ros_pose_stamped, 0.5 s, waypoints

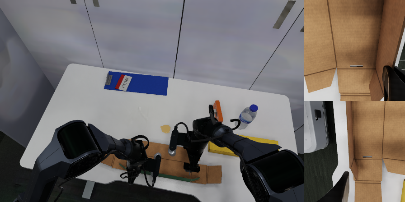R 290 -107 148, -10 5 -99, 100 0 -10, 99. L 225 97 69, 1 12 -99, -100 -2 -2, 2. Camera 17 -16 958, 51 10 -85, 19 -98 0
right_pose: {position: {x: 0.2898, y: -0.1068, z: 0.1484}, orientation: {x: -0.706, y: -0.706, z: 0.016, w: 0.054}}
right_gripper: {position: 0.0990}
left_pose: {position: {x: 0.2253, y: 0.0966, z: 0.0689}, orientation: {x: -0.712, y: 0.699, z: 0.035, w: 0.046}}
left_gripper: {position: 0.0024}

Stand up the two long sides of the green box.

right_pose: {position: {x: 0.2934, y: -0.1050, z: 0.1430}, orientation: {x: -0.704, y: -0.704, z: 0.029, w: 0.090}}
right_gripper: {position: 0.0998}
left_pose: {position: {x: 0.1971, y: 0.0940, z: 0.0616}, orientation: {x: -0.709, y: 0.703, z: 0.044, w: 0.043}}
left_gripper: {position: 0.0000}
